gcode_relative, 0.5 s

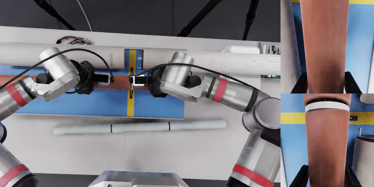R 339 -60 220, -8 16 -98, 100 2 -8, 57. L 338 207 217, -9 -17 -98, -100 0 9, 57. Camera 309 23 1095, -1 -2 -100, 5 -100 2

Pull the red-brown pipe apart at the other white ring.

T1 G91 G1 X0.6 Y-8.7 Z0.1 A0.0 B0.0 C0.0 S15.9
T2 G91 G1 X-0.1 Y9.7 Z0.2 A0.1 B0.0 C0.2 S16.2
